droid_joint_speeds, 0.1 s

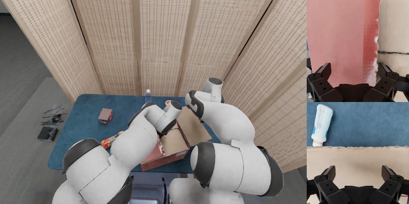R joints -6 -10 -6 -136 -1 126 14, 466 -346 261, 0 0 -100, -94 -34 0, 85. L joints 55 -20 -98 -129 -11 112 -99, 327 -46 194, -13 34 -93, 31 -88 -36, 85. Camera -90 -44 1080, 63 1 -78, 4 -100 2

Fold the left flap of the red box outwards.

[0.01, 0.00, -0.01, 0.00, 0.00, 0.00, 0.00, 0.00, -0.28, 0.08, 0.29, -0.13, 0.09, 0.04, -0.02, 0.00]
